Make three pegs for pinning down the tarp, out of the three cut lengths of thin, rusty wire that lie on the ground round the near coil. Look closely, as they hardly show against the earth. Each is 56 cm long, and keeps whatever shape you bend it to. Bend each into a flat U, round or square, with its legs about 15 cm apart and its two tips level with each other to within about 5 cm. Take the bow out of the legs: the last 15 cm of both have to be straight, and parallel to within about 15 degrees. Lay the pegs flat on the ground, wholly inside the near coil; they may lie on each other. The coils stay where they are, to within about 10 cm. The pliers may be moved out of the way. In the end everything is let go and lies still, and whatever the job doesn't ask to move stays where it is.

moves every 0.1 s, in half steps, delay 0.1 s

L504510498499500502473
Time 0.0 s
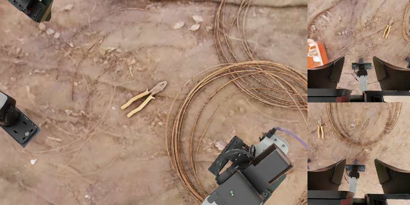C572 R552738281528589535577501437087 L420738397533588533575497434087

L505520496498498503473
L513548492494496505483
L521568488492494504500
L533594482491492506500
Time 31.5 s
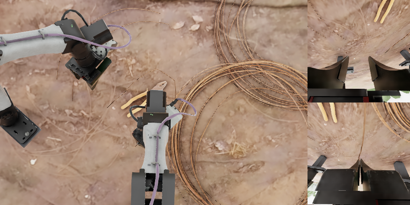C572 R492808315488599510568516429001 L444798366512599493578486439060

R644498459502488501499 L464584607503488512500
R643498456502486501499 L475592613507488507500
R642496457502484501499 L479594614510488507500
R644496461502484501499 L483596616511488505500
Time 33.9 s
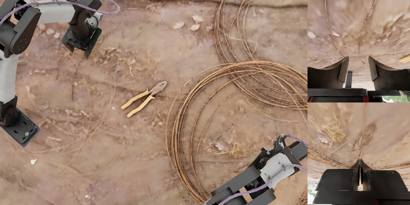C572 R579836292486599510571517432001 L432829403501600500590499457060

R513534499 L498500496
R513534499 L498500496
R510530497
R504518498
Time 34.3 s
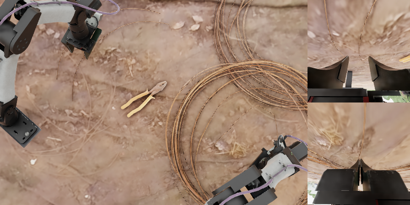C572 R580839292486599511571517432001 L432828403501600500590499457060

R504504501
R505498504
R503498502
hold
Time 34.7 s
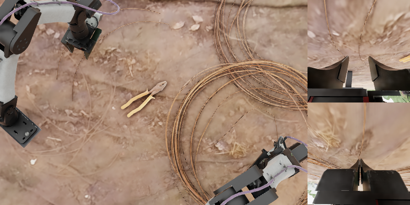C572 R581840292487599511571517432001 L432828403501600500590499457060

hold
hold
R497500500499500502519 L500506497500500500480
R497500500499500502519 L499512494500500500480
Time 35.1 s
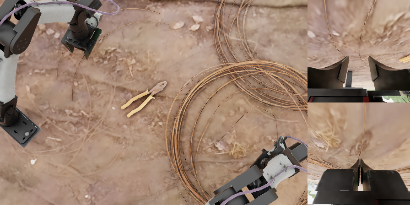C572 R581840292487599511571517432004 L432828403501600500590499457053

R497490500499500502515 L496526492500500500488
R494480498 L494540488
R492452497 L495554486
R492424497 L497560490
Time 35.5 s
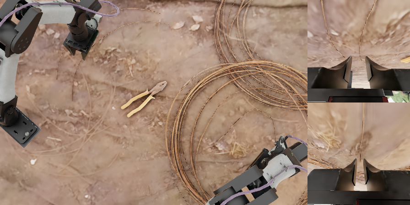C572 R581840292487599511571517432019 L431831401499600498590500457041

R494380498 L503554500505502496500
R499342502 L506546505506502495500
R490318503502498497500 L510532510507502493500
R475314504502496497500 L509524509506500495500
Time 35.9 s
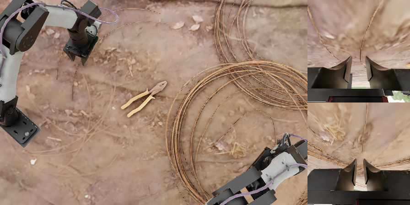C572 R582826292486599511571517432019 L430839399498600497590500457041

R436338500500490500500 L508518506506500495500
R408362497498486503500 L508516506506500495500
R374388503496478505500 L508516506506500495500
R354408503495474506500 L506516505505500496500
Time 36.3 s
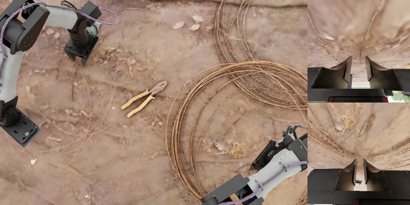C572 R577807293489599512574516435019 L430839399498600497590500457041

R363428502496476505500 L505516504505502496500
R382438499498480503500 L505516504505500496500
R415452495499488502500 L506516505505500496500
R436462493499494502500 L505516504505500496500
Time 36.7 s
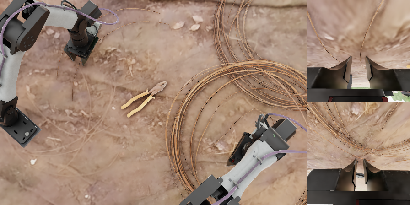C572 R557797296486599509583517447019 L430839399498600497590500457041

R455472490 L506516505505500496500
R467476488 L506516505505500496500
R474478488 L506516505505500496500
R475478490 L505516506505500496500
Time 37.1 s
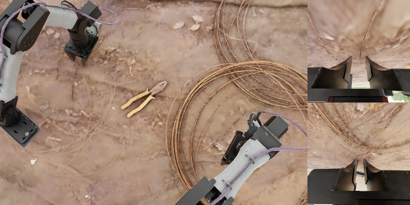C572 R555797296485599508584517448019 L430839399498600497590500457041

R475478490 L505516506506500495500
R475478490 L507516507506500495500
R479478492 L506516505505502496500
R486486495 L506516505505502496500
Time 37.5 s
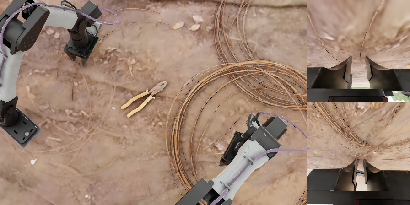C572 R553794295486599509583517448019 L430839399498600497590500457041

R492496497 L506516505505500496500
R497504498 L506516505505500496500
R497504500 L506516505505500496500
L506516505506500495500
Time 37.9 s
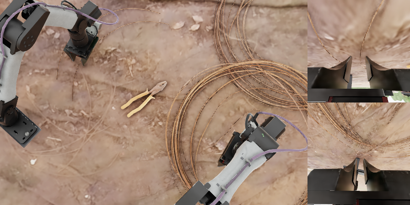C572 R552793294485599508583517447019 L430839399498600497590500457041

L505516506506500495500
L505516506505500496500
L505516504505500496500
L505516504505502496500
L506516505505502496500
L506516505505500496500
L506516505505500496500
L506516505505500496500
L505516506506500495500
L505516506506500495500
L506516505505500496500
L506516502505502496500
L505516504505502496500
L506516505505500496460
L506516505505500496460
L504516505507500497479
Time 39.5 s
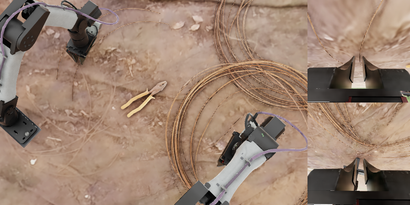C572 R551793295485599508583517447019 L430839400499600497591499458011

L500514503
L499514502
L499514502
L499514502
L499514502
L499514502
L499514502
L499514502
L499514502
L499514502
L499514502
R503502500500500500540 L499508502
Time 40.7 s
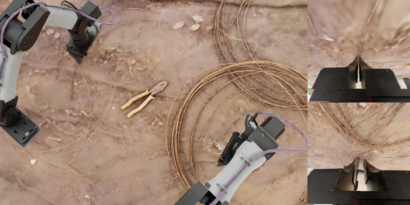C572 R551793295485599508583517447019 L430839400500600498591499458001

R502502501500500500540 L500502500
R502502501500500500534 L505482494
R502500501500500500512 L509464487
R502500501500500500507 L523432475
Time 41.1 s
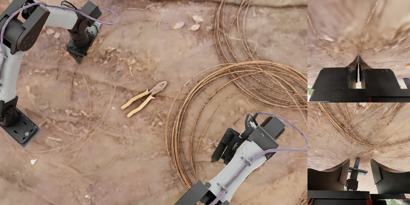C572 R551794295485599508583517447069 L430839399499600498591500458001

L537400460
R496498502 L552372446
R489496502501498498500 L557360432502500497500
R473496503501494498500 L552370429500506500500
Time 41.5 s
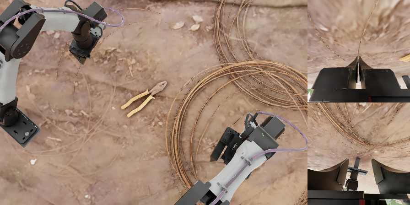C572 R551794295485598508583517447069 L436828394500600500589500455001

R458494504501492498500 L549380432500512500500
R439488505502488497500 L542400446500528500500
R429476510506488495500 L535414456499540502500
R422468512509486491500 L527430470500560503500
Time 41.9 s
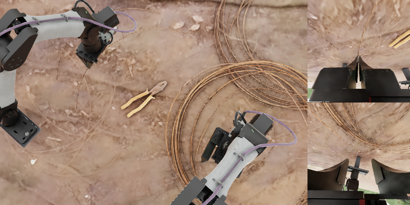C572 R541797295481598503587518453069 L446814384499600499583501444001

R421468514510488493500 L524442478502574501500
R419472513509488494500 L520454482502586501500
R419476510508490496500 L519460487500592503500
R416478511508490496500 L520462490502594504500
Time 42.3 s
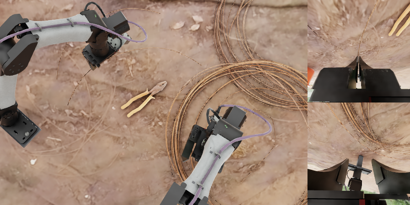C572 R529795297482598502591518462069 L450809380498600500561501421001

R416476511508490496500 L521466491502596504500
R417476512508490496500 L520472490501596506500
R417476512510490497500 L520476490500596507500
R419480510510490497500 L521476491500594507500
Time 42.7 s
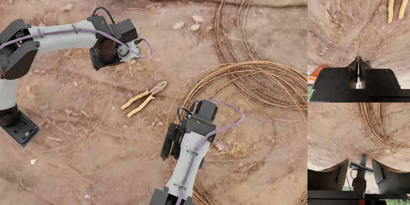C572 R515794298482598501594517472069 L454805378498600502520503402001

R419482510510492497500 L521476491500594507500
R431494509508494499500 L520478492499584504500
R441504509508496499500 L517478493499574504500
R460522508508500499500 L515480496500556503500
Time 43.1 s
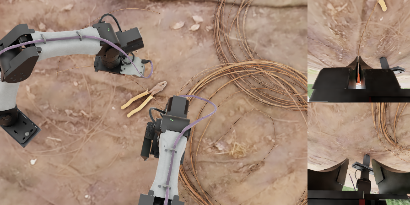C572 R500795299483598499597517481069 L457804376496600503474502403001

R473534510508502499500 L512480497500542503500
R487540511508504499500 L510482497500528500500
R496542512508504499500 L507484497500518500500
R501536513508504499500 L505484496500512500500
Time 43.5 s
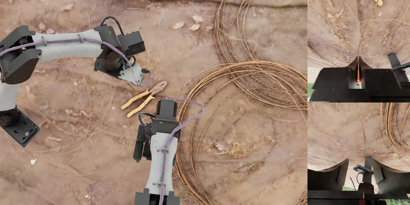C572 R497801299483599500597517482069 L458803376496600504460502409001

R502530511506502499500 L505484496500508500500
R501514513506502499500 L504484495
R500506510506502499500 L504484495
R501502506 L504488495
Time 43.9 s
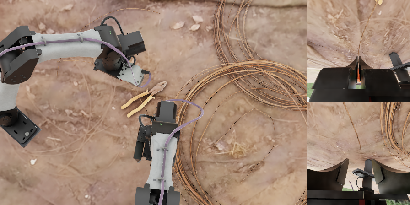C572 R497805300483599501597517482069 L458803376495600504457502410001

L502490497
L501492498
L503494500
L503494500
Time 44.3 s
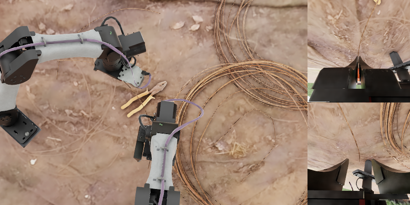C572 R497805300483599502597517481069 L458802376495600504456501410001

L503494500
L502496501
R499496502
R500496500
hold
R500496500
R500496503
R500496503
R500496503
R500496503
hold
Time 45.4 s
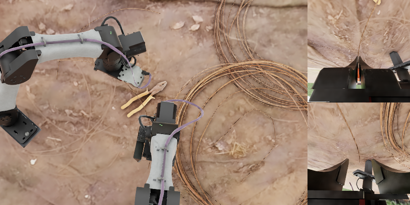C572 R497805300483599502597517481069 L459802376495600504456501410001

hold
hold
hold
hold
hold
